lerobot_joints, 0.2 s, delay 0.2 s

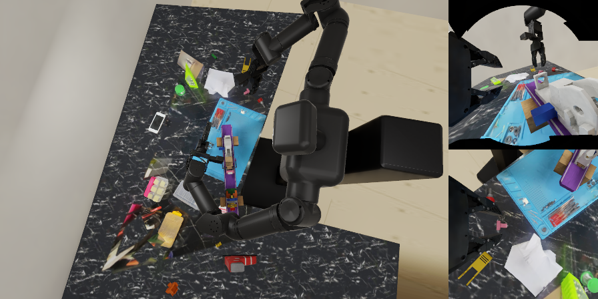R joints 103 -80 -70 -131 -57 51 8, 237 -401 61, 12 11 -99, 69 -73 1, 54. L joints 128 153 102 -71 -69 -37 22, 405 -116 114, 0 -96 -28, 24 27 -93, 54. Camera 245 211 1259, 4 -19 -98, -98 -21 0
{"right_j1.pos": 102.7, "right_j2.pos": -79.8, "right_j3.pos": -70.0, "right_j4.pos": -131.4, "right_j5.pos": -57.3, "right_j6.pos": 50.8, "right_j7.pos": 8.1, "right_grip.pos": 50, "left_j1.pos": 127.8, "left_j2.pos": 152.8, "left_j3.pos": 101.6, "left_j4.pos": -71.2, "left_j5.pos": -69.5, "left_j6.pos": -36.6, "left_j7.pos": 21.6, "left_grip.pos": 50}

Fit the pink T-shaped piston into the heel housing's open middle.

{"right_j1.pos": 98.0, "right_j2.pos": -78.0, "right_j3.pos": -64.7, "right_j4.pos": -131.2, "right_j5.pos": -58.3, "right_j6.pos": 50.9, "right_j7.pos": 7.1, "right_grip.pos": 51, "left_j1.pos": 127.8, "left_j2.pos": 152.8, "left_j3.pos": 101.6, "left_j4.pos": -71.2, "left_j5.pos": -69.5, "left_j6.pos": -36.6, "left_j7.pos": 21.6, "left_grip.pos": 50}
